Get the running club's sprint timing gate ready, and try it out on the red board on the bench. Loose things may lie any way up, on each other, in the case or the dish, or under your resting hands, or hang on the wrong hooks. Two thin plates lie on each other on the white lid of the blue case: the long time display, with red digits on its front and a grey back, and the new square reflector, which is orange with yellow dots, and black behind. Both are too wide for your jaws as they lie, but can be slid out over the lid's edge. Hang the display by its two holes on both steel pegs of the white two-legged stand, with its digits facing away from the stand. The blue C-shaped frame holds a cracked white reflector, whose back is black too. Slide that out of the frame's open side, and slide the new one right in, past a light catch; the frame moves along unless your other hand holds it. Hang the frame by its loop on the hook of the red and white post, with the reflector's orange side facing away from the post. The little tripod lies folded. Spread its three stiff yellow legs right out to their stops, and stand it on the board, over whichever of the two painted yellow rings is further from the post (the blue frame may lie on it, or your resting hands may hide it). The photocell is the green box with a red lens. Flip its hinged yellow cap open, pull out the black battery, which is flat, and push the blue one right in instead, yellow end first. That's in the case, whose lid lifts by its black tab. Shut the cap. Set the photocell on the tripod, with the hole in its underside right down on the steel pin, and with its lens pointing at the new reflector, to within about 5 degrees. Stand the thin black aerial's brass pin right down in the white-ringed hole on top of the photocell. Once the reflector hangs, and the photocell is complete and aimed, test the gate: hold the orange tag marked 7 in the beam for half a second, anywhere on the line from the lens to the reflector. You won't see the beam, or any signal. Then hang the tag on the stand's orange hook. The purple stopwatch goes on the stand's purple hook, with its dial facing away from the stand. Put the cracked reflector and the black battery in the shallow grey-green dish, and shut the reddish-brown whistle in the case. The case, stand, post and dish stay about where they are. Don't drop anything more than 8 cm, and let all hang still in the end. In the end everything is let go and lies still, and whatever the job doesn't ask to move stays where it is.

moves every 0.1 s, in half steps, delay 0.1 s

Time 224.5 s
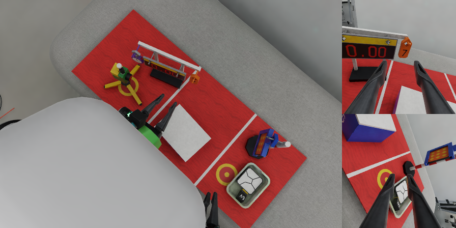C581 R526668227527538588565425512018e530624159 L499659284561505579578479441037e430655244

hold
hold
hold
hold
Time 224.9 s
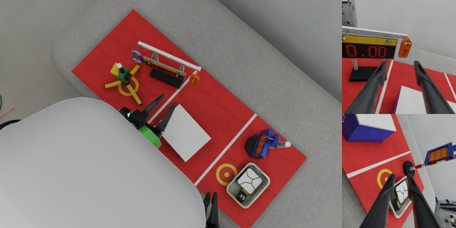C581 R526668227527538588565425512018e530624159 L499659284561505579578479441037e430655244

hold
hold
hold
hold
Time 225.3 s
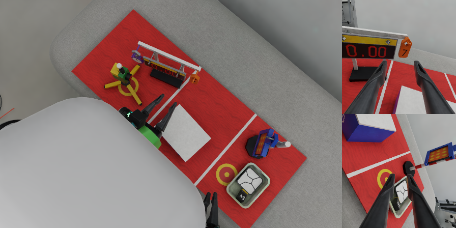C581 R526668227527538588565425512018e530624159 L499659284561505579578479441037e430655244

done
